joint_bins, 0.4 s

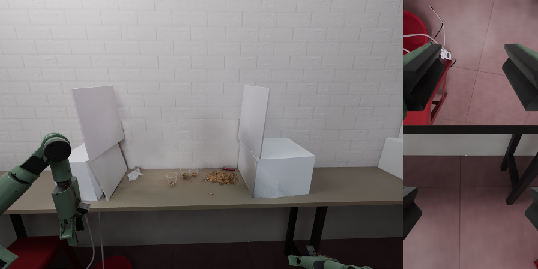R joints 109 -87 -68 -81 13 52 -9, 739 -423 -144, 75 0 -66, 2 -100 2, 75. L joints 28 64 -68 -87 -59 128 28, 610 428 100, 1 0 -100, -97 -23 -1, 50. Torso joints 450. Base. Camera 89 2 609, 96 1 -29, 1 -100 0

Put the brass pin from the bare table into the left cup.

128 128 128 128 128 128 128 255 128 128 128 128 128 128 128 176 128 144 124 121
